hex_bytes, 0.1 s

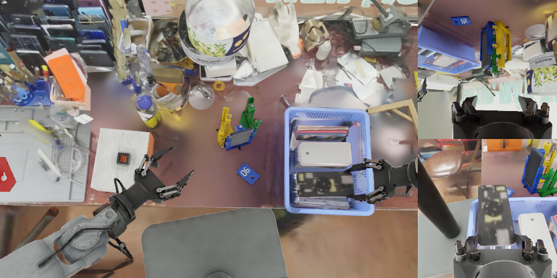R 364 1051 145, -62 78 -1, 3 4 100, 67. L -67 949 188, 67 38 64, -70 0 72, 76. Camera 1228, 0 97 25, 100 0 0

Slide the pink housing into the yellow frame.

9148737EE77B8547BA5CD800800800800800800255
